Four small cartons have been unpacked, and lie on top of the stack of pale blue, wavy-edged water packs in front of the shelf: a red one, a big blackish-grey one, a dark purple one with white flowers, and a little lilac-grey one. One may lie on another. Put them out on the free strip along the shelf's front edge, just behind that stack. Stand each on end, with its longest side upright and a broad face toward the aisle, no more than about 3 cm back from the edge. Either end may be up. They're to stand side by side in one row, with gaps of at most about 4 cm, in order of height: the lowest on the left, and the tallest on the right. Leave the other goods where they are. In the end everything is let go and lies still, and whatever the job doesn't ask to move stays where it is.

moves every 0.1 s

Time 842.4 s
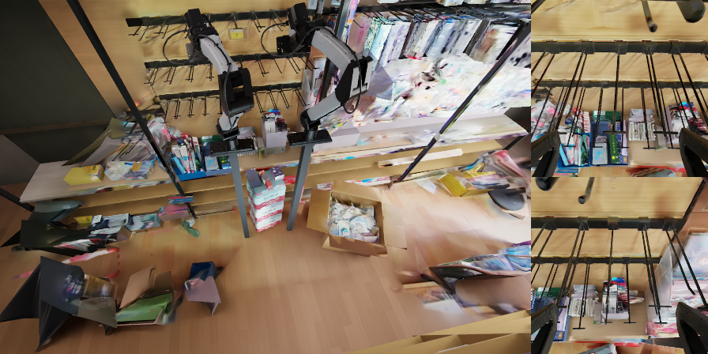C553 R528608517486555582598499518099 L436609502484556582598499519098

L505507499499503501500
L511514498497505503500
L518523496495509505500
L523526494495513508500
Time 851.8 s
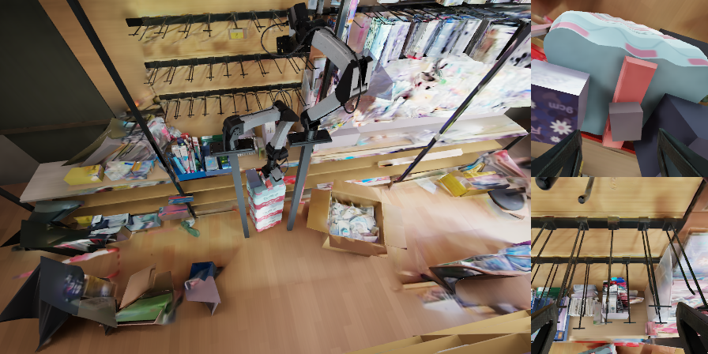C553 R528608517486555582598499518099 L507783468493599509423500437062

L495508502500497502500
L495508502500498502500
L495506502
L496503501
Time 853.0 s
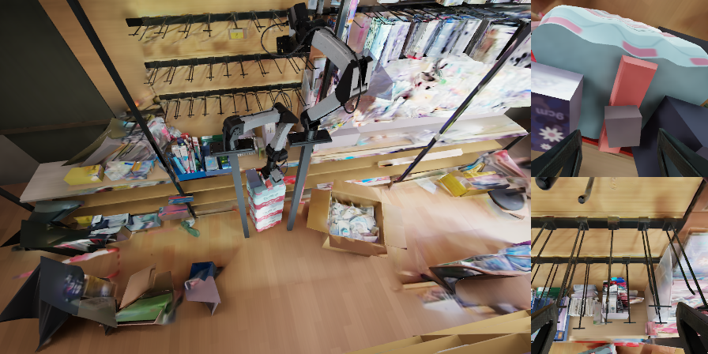C553 R528608517486555582598499518099 L506786468491599509423499436062

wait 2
L498505501
L496510503
L494515504499499500500
L494516504
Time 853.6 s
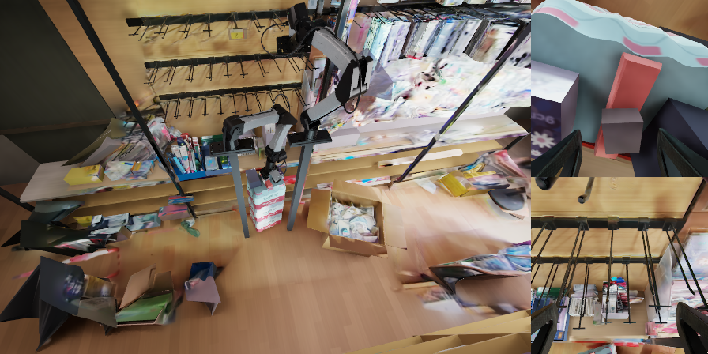C553 R528608517486555582598499518099 L505789469491599509425499434062

L495515504
L496514503
L497511502
L498509502
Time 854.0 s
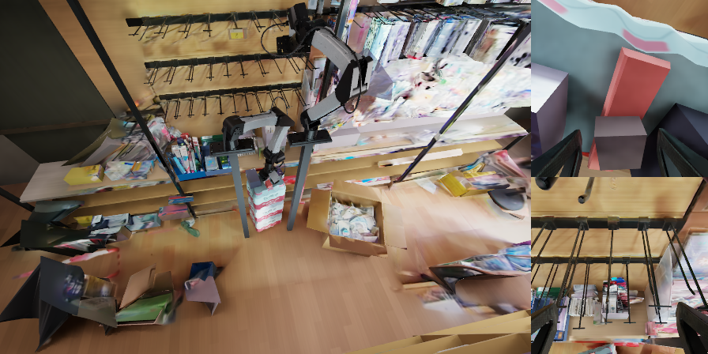C553 R528608517486555582598499518099 L503794471491599508426499433062

L499506501500502500495
L500504501500502499495
L500502500500502500492
L501501500500502500492
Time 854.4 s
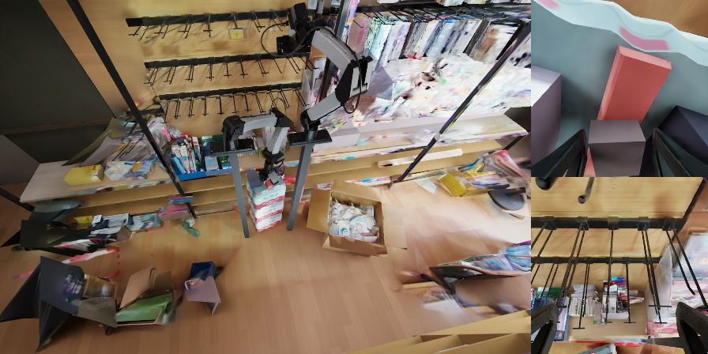C553 R528608517486555582598499518099 L502795471491599508426498433055

L502500501500502499492
L502500501500502499492
L501500500500502499492
L501499500500502500492
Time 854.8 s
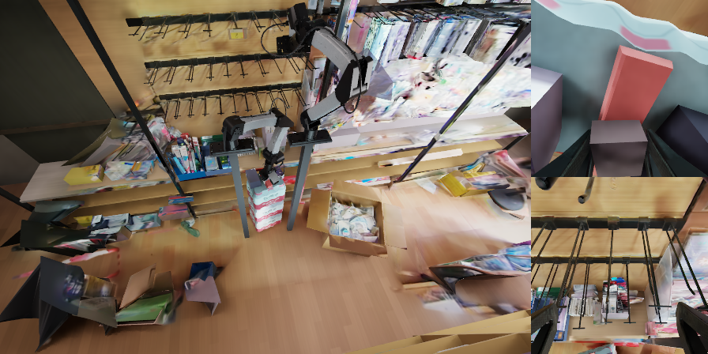C553 R528608517486555582598499518099 L503795471491599508425499434041

L500500499500501500492
L501500500500501500492
L501500499500501500492
L501500499500500500495
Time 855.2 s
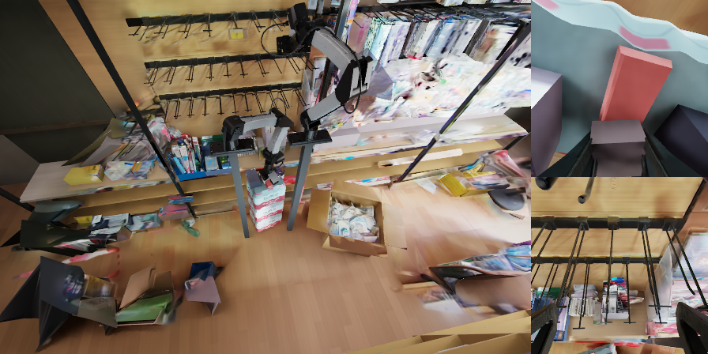C553 R528608517486555582598499518099 L503795471491599508424498435037

L501499500500500500495
L505492502500500499506
L509484505501500498500
L511465506
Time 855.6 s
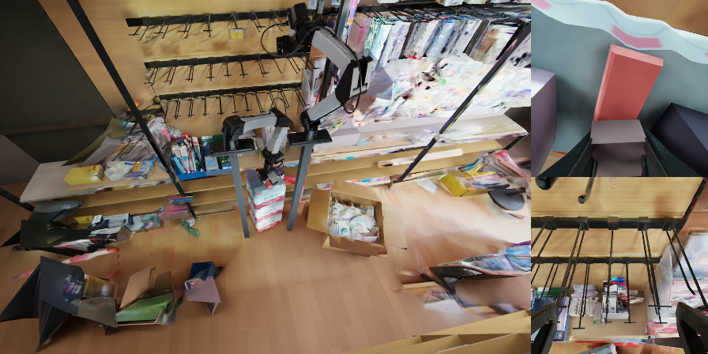C553 R528608517486555582598499518099 L501794470489599507424497435037

L516448507502499497500
L528438512504494495500
L535436514506488494500
L517454511505481496500
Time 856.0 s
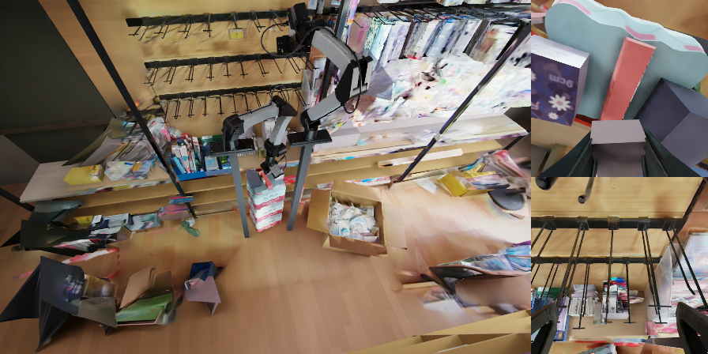C553 R528608517486555582598499518099 L504778471491599508426499432037

L496472509503475498500
L473490497500474502500
L461497490499474504500
L468500490500478503500
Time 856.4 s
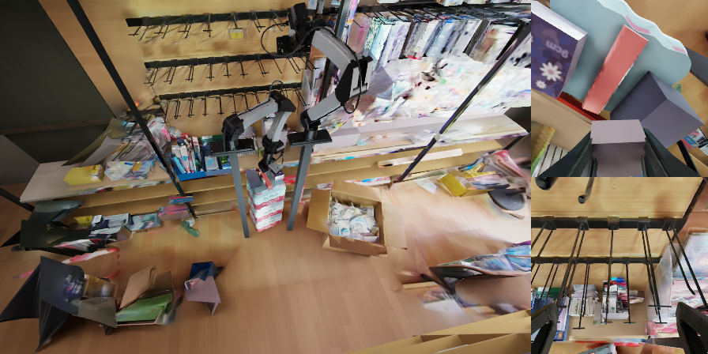C553 R528608517486555582598499518099 L499773470488599507445499417037

L472499489501477503500
L471497485502474504500
L471498493502472503500
L471501502502470503500
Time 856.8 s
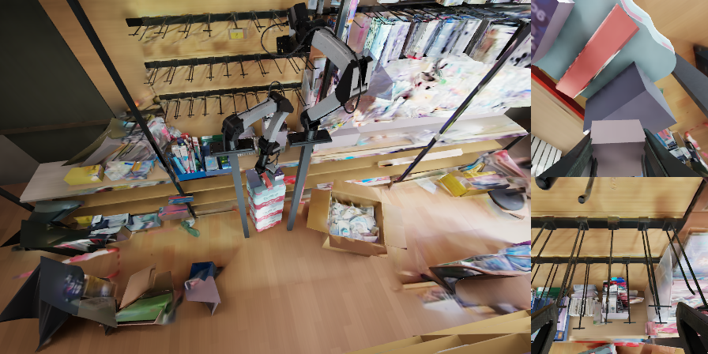C553 R528608517486555582598499518099 L491773467484599504465499406037

L470506511501473501500
L473509513500478500500
L477510513499484499500
L488507510500491499500
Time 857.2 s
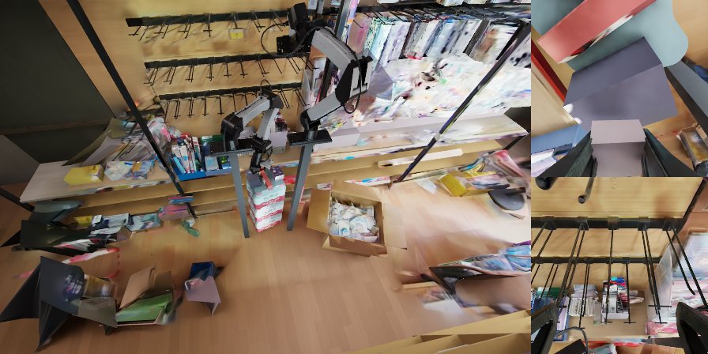C553 R528608517486555582598499518099 L482775470482598500488497401037

L494508508500495499500
L496510504
L494512503499497499500
L494510501
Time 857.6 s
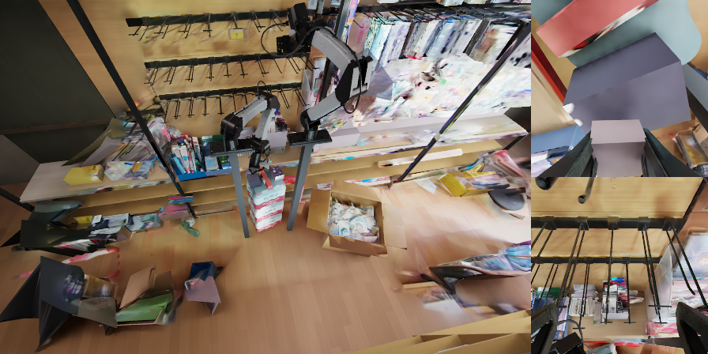C553 R528608517486555582598499518099 L480778472483598499493497400037

L496508502
L499508502
L501509501
L501509501
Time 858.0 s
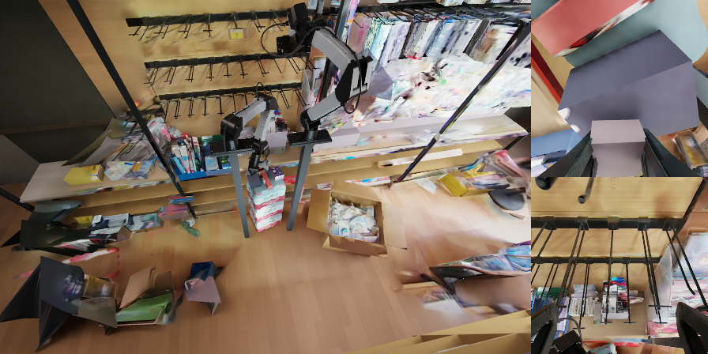C553 R528608517486555582598499518099 L479781472483598498493497400037

L501506501
L501504501
L502502501
hold
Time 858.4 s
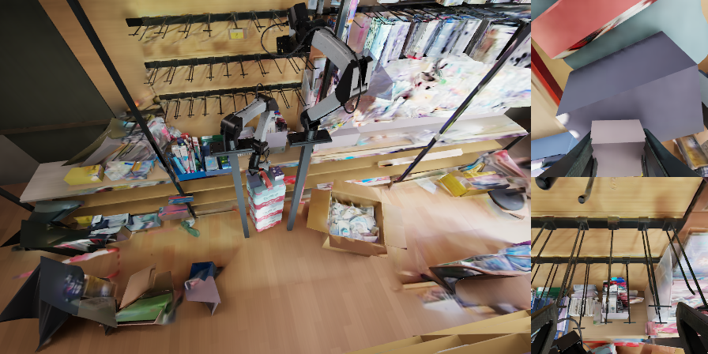C553 R528608517486555582598499518099 L479782472483598499493497400037

hold
hold
L501501500500499499533
L500500500500499499533
L500500500500499499517
